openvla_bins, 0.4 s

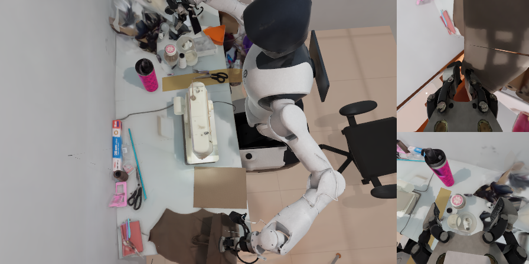R -156 -612 1364, -75 53 41, -45 -85 28, 120. L 100 483 1046, -71 33 62, 70 42 57, 9. Camera 1435, 0 -29 -96

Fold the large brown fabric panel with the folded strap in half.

128 128 128 128 128 128 255 105 93 123 128 126 125 0
